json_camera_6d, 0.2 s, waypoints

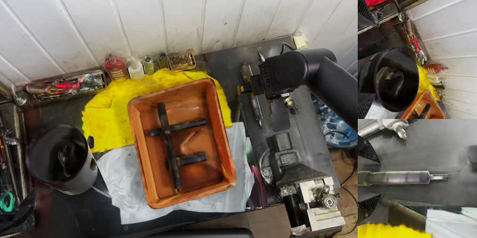R 219 -92 1125, -7 1 100, -98 21 -7, 51. L -376 137 876, 30 -55 77, 92 39 -8, 103. Camera 1073, 0 -26 -97
{"right": {"position": [0.219, -0.092, 1.125], "rotation": [0.205, 0.979, 0.005, -0.976, 0.205, -0.068], "gripper": 0.051}, "left": {"position": [-0.376, 0.137, 0.876], "rotation": [0.256, -0.736, -0.627, 0.918, 0.388, -0.081], "gripper": 0.103}}

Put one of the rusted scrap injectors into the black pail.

{"right": {"position": [0.222, -0.091, 1.126], "rotation": [0.201, 0.980, 0.003, -0.978, 0.201, -0.063], "gripper": 0.052}, "left": {"position": [-0.376, 0.137, 0.876], "rotation": [0.256, -0.736, -0.627, 0.918, 0.388, -0.081], "gripper": 0.103}}
